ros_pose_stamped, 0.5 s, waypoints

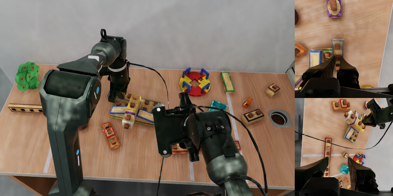R 203 -107 143, 46 10 -88, 86 20 47, 52. L 379 89 44, -1 -2 -100, 98 -19 0, 13. Camera -112 -31 712, 58 3 -81, 6 -100 0
right_pose: {position: {x: 0.2033, y: -0.1073, z: 0.1433}, orientation: {x: 0.605, y: 0.759, z: 0.188, w: 0.151}}
right_gripper: {position: 0.0523}
left_pose: {position: {x: 0.3793, y: 0.0890, z: 0.0443}, orientation: {x: 0.770, y: 0.638, z: -0.009, w: 0.004}}
left_gripper: {position: 0.0130}

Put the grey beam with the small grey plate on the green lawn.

right_pose: {position: {x: 0.2033, y: -0.1071, z: 0.1432}, orientation: {x: 0.604, y: 0.759, z: 0.188, w: 0.153}}
right_gripper: {position: 0.0532}
left_pose: {position: {x: 0.3800, y: 0.0888, z: 0.0445}, orientation: {x: 0.770, y: 0.638, z: -0.007, w: 0.007}}
left_gripper: {position: 0.0348}
